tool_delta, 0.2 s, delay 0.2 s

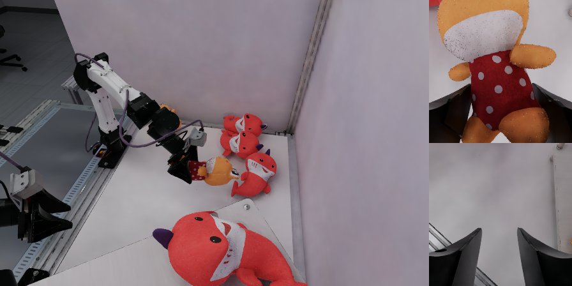R -349 540 314, 79 43 43, 48 0 -88, 50. L -69 649 541, 72 64 -27, -23 -14 -96, 79. Camera 807, 0 69 72, 100 0 0

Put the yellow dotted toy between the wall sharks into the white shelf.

R511495506503507499501 L502660503448514530459
